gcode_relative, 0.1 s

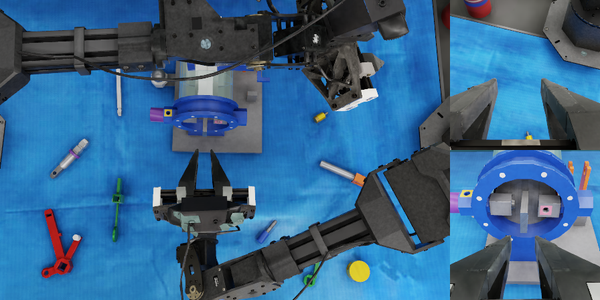R -32 15 121, 96 3 -26, 3 -100 -2, 15. L 85 -208 270, 23 -80 -56, -96 -27 0, 29. Camera -168 -2 809, 21 -2 -98, 1 -100 2

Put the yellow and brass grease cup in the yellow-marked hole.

T1 G91 G1 X0.0 Y0.0 Z0.0 A0.0 B0.0 C0.0 S13.9
T2 G91 G1 X-0.5 Y-0.8 Z-3.9 A0.5 B0.1 C0.3 S27.5
